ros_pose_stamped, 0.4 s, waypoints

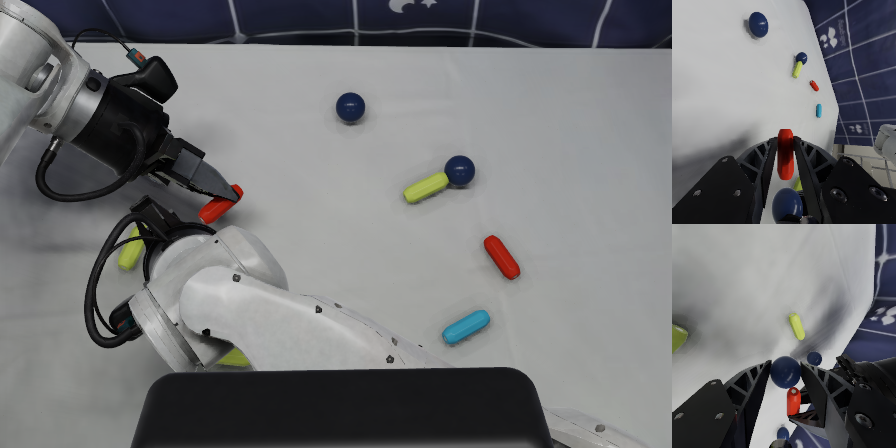R 392 154 66, 54 25 -80, 58 57 58, 34. L 452 121 71, -22 -78 -59, -45 -45 77, 18. Camera -1 4 867, 47 0 -88, 1 -100 1
right_pose: {position: {x: 0.3924, y: 0.1538, z: 0.0657}, orientation: {x: 0.395, y: 0.863, z: 0.241, w: 0.203}}
right_gripper: {position: 0.0342}
left_pose: {position: {x: 0.4517, y: 0.1213, z: 0.0705}, orientation: {x: 0.852, y: -0.261, z: 0.009, w: 0.453}}
left_gripper: {position: 0.0175}

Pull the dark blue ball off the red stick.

right_pose: {position: {x: 0.3814, y: 0.1569, z: 0.0567}, orientation: {x: 0.391, y: 0.902, z: 0.150, w: 0.107}}
right_gripper: {position: 0.0000}
left_pose: {position: {x: 0.4519, y: 0.1211, z: 0.0706}, orientation: {x: 0.852, y: -0.261, z: 0.010, w: 0.454}}
left_gripper: {position: 0.0000}
